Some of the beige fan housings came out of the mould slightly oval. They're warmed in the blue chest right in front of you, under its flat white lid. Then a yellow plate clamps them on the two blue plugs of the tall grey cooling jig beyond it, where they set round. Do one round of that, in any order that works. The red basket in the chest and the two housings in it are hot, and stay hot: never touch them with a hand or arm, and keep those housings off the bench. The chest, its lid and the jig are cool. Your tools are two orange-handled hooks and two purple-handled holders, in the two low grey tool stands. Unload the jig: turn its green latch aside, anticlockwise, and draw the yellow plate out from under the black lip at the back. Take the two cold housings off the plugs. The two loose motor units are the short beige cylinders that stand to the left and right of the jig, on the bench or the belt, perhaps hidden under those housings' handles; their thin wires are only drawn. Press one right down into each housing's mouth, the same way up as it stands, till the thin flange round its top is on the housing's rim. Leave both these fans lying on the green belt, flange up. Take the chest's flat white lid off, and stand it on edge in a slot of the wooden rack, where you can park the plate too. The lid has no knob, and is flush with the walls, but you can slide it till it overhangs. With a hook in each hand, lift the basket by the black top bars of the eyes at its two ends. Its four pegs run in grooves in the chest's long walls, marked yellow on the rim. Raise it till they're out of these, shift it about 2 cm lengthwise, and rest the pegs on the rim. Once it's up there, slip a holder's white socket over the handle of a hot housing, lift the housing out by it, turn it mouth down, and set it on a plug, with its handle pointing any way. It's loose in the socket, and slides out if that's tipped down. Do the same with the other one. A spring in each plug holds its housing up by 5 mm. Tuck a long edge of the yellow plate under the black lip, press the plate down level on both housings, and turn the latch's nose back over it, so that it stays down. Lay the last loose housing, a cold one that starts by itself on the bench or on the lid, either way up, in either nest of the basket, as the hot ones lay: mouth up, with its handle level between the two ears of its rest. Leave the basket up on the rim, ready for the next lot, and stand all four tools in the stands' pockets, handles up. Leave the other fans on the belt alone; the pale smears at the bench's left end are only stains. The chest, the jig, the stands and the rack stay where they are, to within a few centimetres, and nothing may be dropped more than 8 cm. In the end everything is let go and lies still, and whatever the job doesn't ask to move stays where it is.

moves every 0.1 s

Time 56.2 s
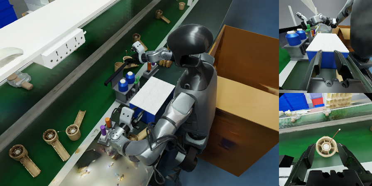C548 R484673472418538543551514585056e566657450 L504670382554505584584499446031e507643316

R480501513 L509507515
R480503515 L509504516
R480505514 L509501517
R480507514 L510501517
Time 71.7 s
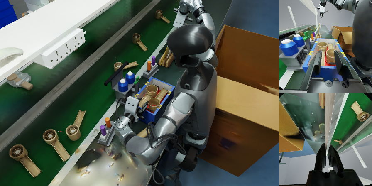C548 R565638514510587548410487543004e580615454 L508664390554505584584499446031e507640316

R505495501e510504504
R498496501e507504505
R500497501e507505505
Re508505505
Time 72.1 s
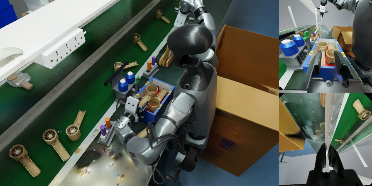C548 R566638515510587548411486543004e580614454 L508664390554505584584499446031e507640316

Re508505505
Re508505505
R498499500e508505505
R498499500e508505505
R498498500e508505505
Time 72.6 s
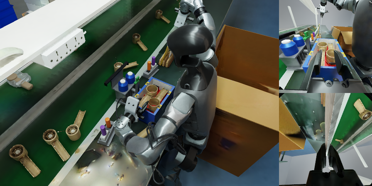C548 R566638515510587548411487543004e580614454 L508664390554505584584499446031e507640316

R498498500e508505504
R498499500e508505505
R498499500e508505505
R498497500e508505504
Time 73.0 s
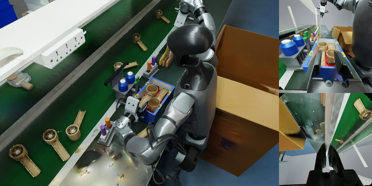C548 R566638515511587548411487543004e580614454 L508664390554505584584499446031e507640316

R498498500e508505505
Re508505505
Re508505505
Re508505505
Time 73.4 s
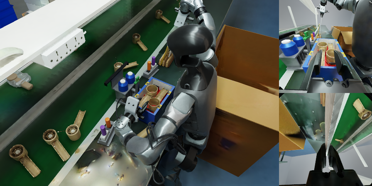C548 R566637515510587548411486543004e580614454 L508664390554505584584499446031e507640316

Re508505505
R496505500499499502496 L486503499494500504513
R493511501499499503496 L472506497487499508513
R491518501498499504496 L460508494482497510507
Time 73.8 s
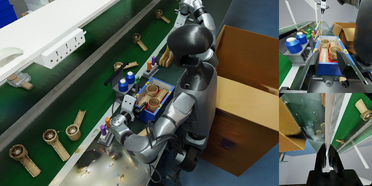C548 R567640515512587548411488544004e581615454 L503665389553516583584500446043e505639317

R489520501498498505497 L458508492480496510500
R484527500496496504496 L459508490479495510500
R481533499495495503496 L460507488478494510500
R481530498494494503496 L462506485478493510500
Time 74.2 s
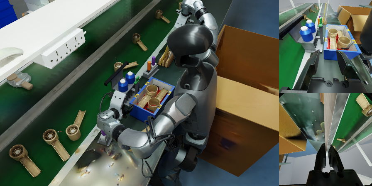C548 R568641517510587549414483548005e582614454 L489667387546542578587498450043e503635319

R481528496494493502496e494503502 L463504483479493510500
R482528495494493500525e494503502 L465503481479492510500
R495529493493496493527 L467502480480492510500
R514523497495502489518 L469501478480491510500
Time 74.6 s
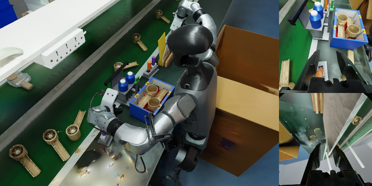C548 R559646516499589546411478540028e581615454 L478668381534564569590498457043e501632320

R517518498496503490500 L471501476480491510500
R513498492498502492500 L474503473480491510500
R508482486498502494500 L476504472480491510500
R504484487498501496500 L484503480486493507500
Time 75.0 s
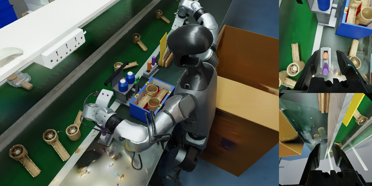C548 R561643513505589545411484542029e583613453 L469669372519582554594501466043e501629321

R500485486500503500514 L486503480486495504500
R501485483502506502514 L487504477483495503500
R496486477504510508508 L489502483487496503500
R491493473505513512500 L494502490493497501500
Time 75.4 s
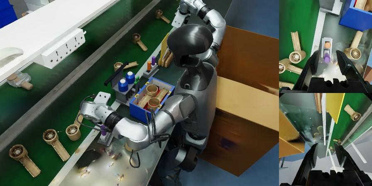C548 R560634507501586551415474547043e590608450 L466670366514590541595499470043e500628322

R492498471505515514500e524491484 L497500497
R492501471504515515500e519497487 L498499500
R496503472503515515500 L498499501
R500504472502516514500 L498499501
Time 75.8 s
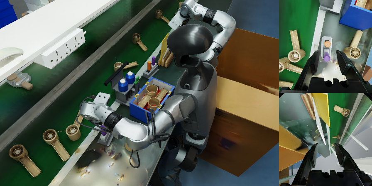C548 R557631496492581558431453555043e597605444 L465670365514590540596498471043e500628322

R497501470502513517500 L498499501
R497501469501512519500
R499504468499509520500
R500507468496507521500
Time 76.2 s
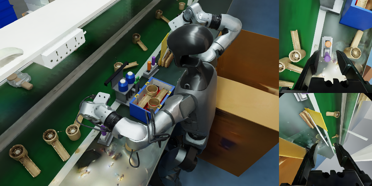C548 R554628484477575563452435559043e603606440 L465670365514590540596498471043e500628322

R502512469493502520500
R503517469489499518500e522517486
R503521471487496516500e523522484
R502523472485493515500 Le501494500
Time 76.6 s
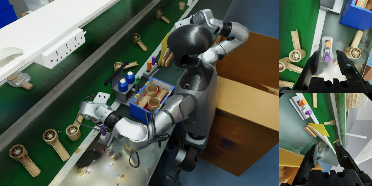C548 R555629474456569557470428563043e611613434 L465670366513591540596499471043e500628322

R500524474485490514500 Le501494500
R500525475485488513500 L502502499
R498526475485486512500 L502503498
R496526475484485512500 L500498500
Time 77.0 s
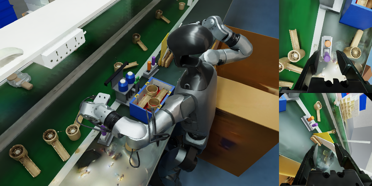C548 R556633466435563543477430568043e617627427 L465671365514591540596498471043e500627322

R494527476484483511500 L499497501
R493526476484482512500 L499498501
R492526478485482511500
R490527479485481511500e497524489
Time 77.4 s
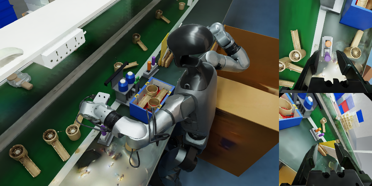C548 R554639459419554521476435572043e617640422 L465670365514591540596498471043e500627322

R487528480486479509500e496519494
R484529481487479509500
R476531484489477508500
R471534487490476506500
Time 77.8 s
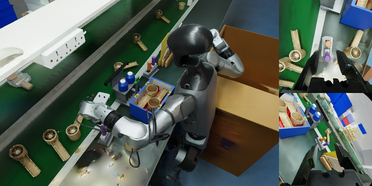C548 R548647456410543497468438572043e614648423 L465670365514591540596498471043e500627322

R466535492492477501500e485507531
R464534496494479496500e484499536
R464533497496481494500
R464531501498484492500
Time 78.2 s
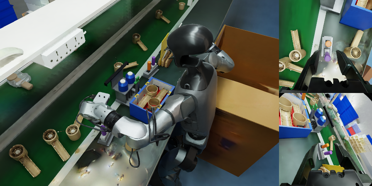C548 R536655457413542476453440565043e607650436 L465670365514591540596498471043e500627322

R466531503499485488500 Le501494500
R467530504500486486500 Le501494500
R470531507500488482500 L502503498
R473531508501490479500e466476533 L502505497
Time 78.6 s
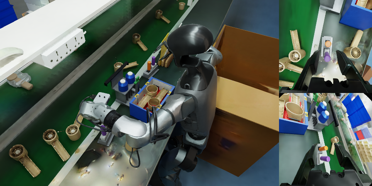C548 R523661462423554466437445555043e595648448 L465670365514591540596498471043e500626322

R483526505500493482500e476477523
R490525506499495479500 L499497501
R491520505498496479500
R494517504499497482500
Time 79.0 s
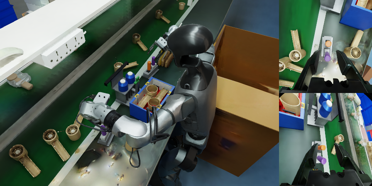C548 R517665465436567463425457550043e585641455 L465670365514591540596498471043e500625322

R501520506498500479500
R502517508500500477500e478481509
R502513507500500480500e482480508
R507515506499501480500
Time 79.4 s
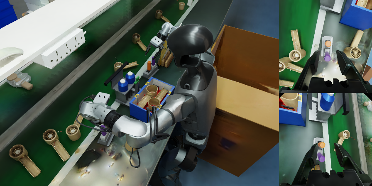C548 R516667468450578463418472551043e578637458 L465670365514591540596498471043e500625322

R507514505498502481500
R506510507500503481500
R508511509501504480500
R509510510501504479500e482479502
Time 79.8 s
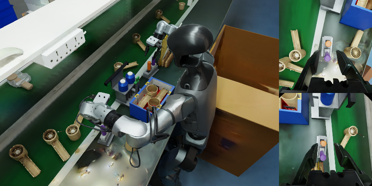C548 R516668470464585463416487553043e571634459 L465670365514591540596498471043e500625322

R509510510501504480500
R511511506500503485500
R512512503499502490500
R509507502500501495500
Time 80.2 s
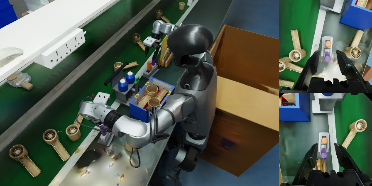C548 R517670471474589463416498555043e567630459 L465670365514591540596498471043e500625322

R506502503501501497500
R504500503
R504500503
R503501502
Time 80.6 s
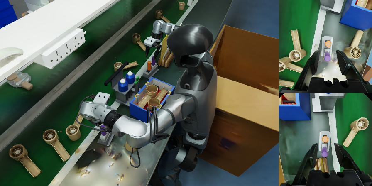C548 R518670472476590464417500555043e567629460 L465670365514591540596498471043e500625322

hold
hold
hold
hold
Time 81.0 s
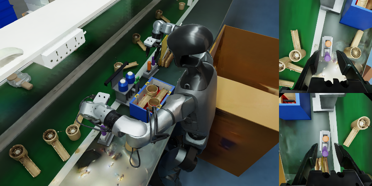C548 R519671472476590464417500555043e568629459 L465670365514591540596498471043e500625322

R498493506507502505488
R496487511513503509488
R496482516518503509494
R494479518520502508500
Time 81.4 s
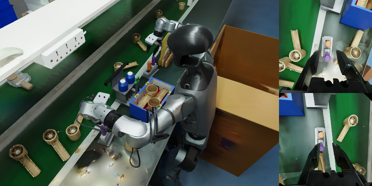C548 R518666476467592479420484557032e572625459 L465670365514591540596498471043e500625322

R499477524522502505500
R503474527523502503500
R508472530523502500500
R512471531523502499500
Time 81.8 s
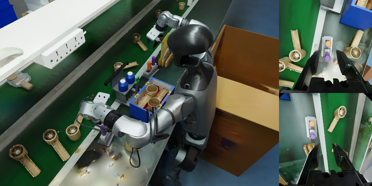C548 R519656485463593505422466552032e576620458 L465670365514591540596498471043e500625322

R518471532524503497500
R522470532524502496500
R525469531523502495500
R529468530523502495500
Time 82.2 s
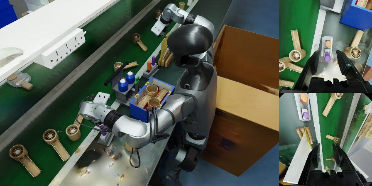C548 R527644496468589532421456543032e580616456 L465670365514591540596498471043e500625322

R536469528522503493500
R539469526522503491500
R539477520517503488500
R539485515514504486500
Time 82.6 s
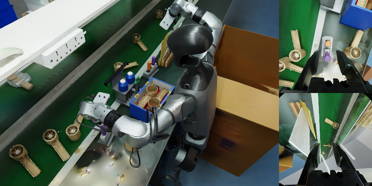C548 R541633504478582553418455536032e586611452 L465670365514591540596498471043e500625322

R533492511510504487500
R531500507506504487500
R527506504503504487500
R526508503502505487500
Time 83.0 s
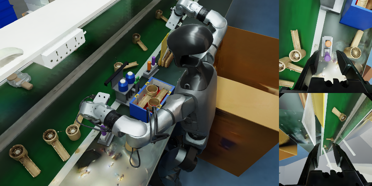C548 R551632506492580560414464537032e590608449 L465670365514591540596498471043e500625322

R522508502501504489500
R516506502501503493500
R512507502500502495500
R510508502500502496500
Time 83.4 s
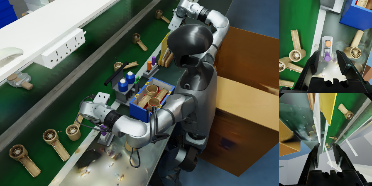C548 R555634506499580560413470539032e591606447 L465670365514591540596498471043e500625322

R510508501500502496500
R510507501500502496500
R509508501500502497500
R509508501500502497500
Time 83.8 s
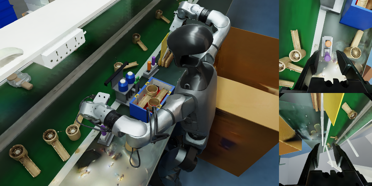C548 R558636506502580560412472539032e592606446 L465670365514591540596498471043e500625322

R509507501500502497500
R507505501500502497500e502504501
R505503502e501504502
R505503502
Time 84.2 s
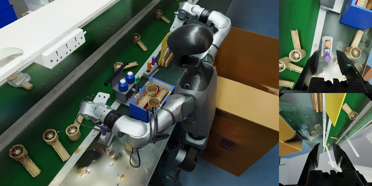C548 R559637505502580560413472540032e592606446 L465670365514591540596498471043e500625322

R506504503500502497500
R504501502
R504501503
R503501502
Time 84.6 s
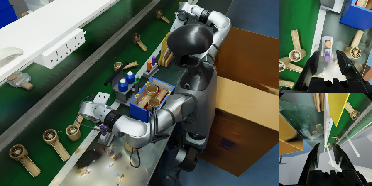C548 R560637505504580560413474541032e592606446 L465670365514591540596498471043e500625322

R502500502
hold
hold
hold
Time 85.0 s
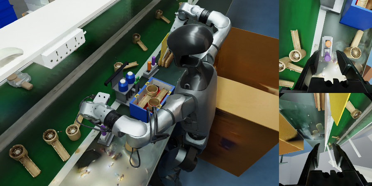C548 R560638506505580560413474541032e592606446 L465670365514591540596498471043e500625322

hold
R500510507
R501520515
R502517513
R504514513
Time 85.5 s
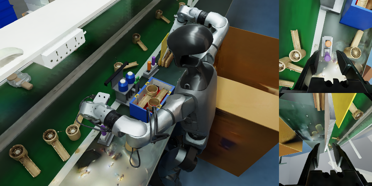C548 R560642509505580560412475541032e591607448 L465670365514591540596498471043e500625322

R503514513
R502513510
R502506505
R502501502
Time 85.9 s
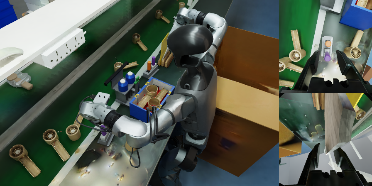C548 R560646512504580560412474541032e590609449 L465670365514591540596498471043e500625322

R502500501500501499468
R502500501500501499468
R501499500500500499483
hold
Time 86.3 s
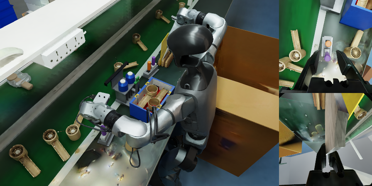C548 R560647512505580560412475541004e590609449 L465670365514591540596498471043e500625322

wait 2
R503492499
R505485498
R509481498499501498496
R511482497497501495496
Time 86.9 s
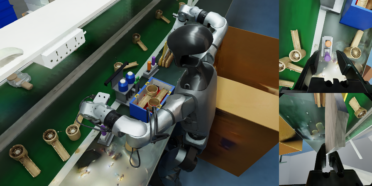C548 R562643512506580560412476541004e590608449 L465670365514591540596498471043e500625322

R508489498498500496496
R502495499
hold
hold
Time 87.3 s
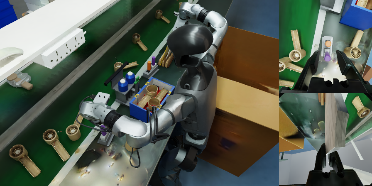C548 R564640511510581558411481542004e590608449 L465670365514591540596498471043e500625322

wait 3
R497501498501500500496
R496502496502499499496
R496506498502500498496
R497510501500500497496
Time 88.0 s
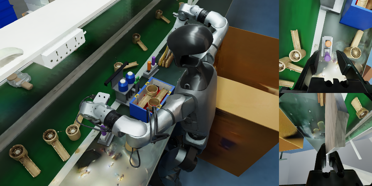C548 R563641510510580560411481541004e590608448 L465670365514591540596498471043e500625322

R497513502
R497513503499500497496
R497514503499501497496
R496515503499501497496
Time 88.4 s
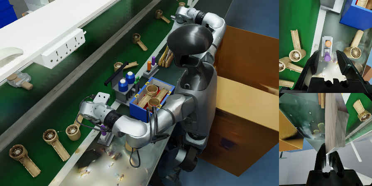C548 R561645511512580558410484541004e589610450 L465670365514591540596498471043e500625322

R496515503499501498496
R496515503499501498496
R498510503
R500505502
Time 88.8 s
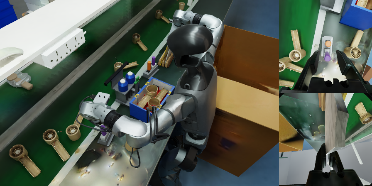C548 R560649512514581557410487541004e587611452 L465670365514591540596498471043e500625322

R501501502501500499524
R500501501501500499524
R500502500500500499517
R500502500
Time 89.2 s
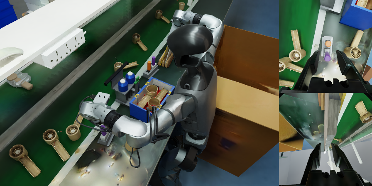C548 R560649512514580558410487541027e587611452 L465670365514591540596498471043e500625322

hold
hold
hold
R499490491
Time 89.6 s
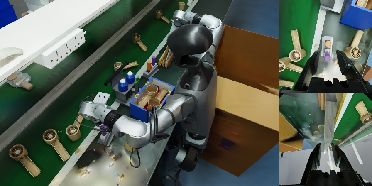C548 R560650512515580558410487541027e587611452 L465670365514591540596498471043e500625322

R496478483
R492474477497498504516
R491478476494497508516
R490487473489496511509
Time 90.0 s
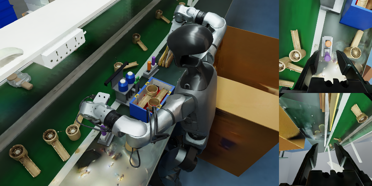C548 R559642506513581557410486541042e589609450 L465670365514591540596498471043e500625322

R488492470485496513500
R486498466483495513500
R485500465482495514500
R483506465481496513500
